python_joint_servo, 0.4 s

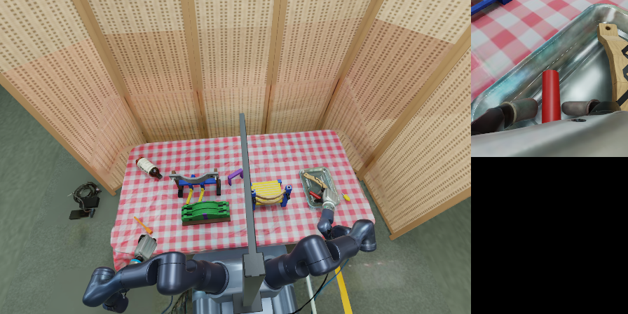R joints 16 -87 26 -77 147 -52 163, 407 -440 14, 50 51 -70, 72 -70 0, 26, tips -10 92 118, -27 115 147, -30 76 98, -43 78 82, -58 81 72. L joints -1 -79 12 -62 -78 -81 -129, 208 479 36, 30 39 -87, 79 -61 0, 40, tips -2 88 122, 15 120 149, 17 78 90, 32 83 76, 51 85 69. Camera -151 23 1282, 56 -2 -83, -7 -100 -2
right.servo_j([0.271, -1.511, 0.453, -1.340, 2.569, -0.901, 2.853])
right.gripper.move(0.026)
right.move_thumb(-0.010, 0.092, 0.118)
right.move_index(-0.027, 0.115, 0.147)
right.move_middle(-0.030, 0.076, 0.098)
right.move_ring(-0.043, 0.078, 0.082)
right.move_little(-0.058, 0.081, 0.072)
left.servo_j([-0.012, -1.387, 0.211, -1.082, -1.356, -1.406, -2.252])
left.gripper.move(0.040)
left.move_thumb(-0.002, 0.088, 0.122)
left.move_index(0.015, 0.120, 0.149)
left.move_middle(0.017, 0.078, 0.090)
left.move_ring(0.032, 0.083, 0.076)
left.move_little(0.051, 0.085, 0.069)

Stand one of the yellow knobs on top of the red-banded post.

right.gripper.move(0.032)
right.move_thumb(-0.010, 0.093, 0.117)
left.servo_j([-0.018, -1.476, 0.202, -0.927, -1.366, -1.400, -2.325])
left.gripper.move(0.039)
left.move_thumb(-0.002, 0.089, 0.122)
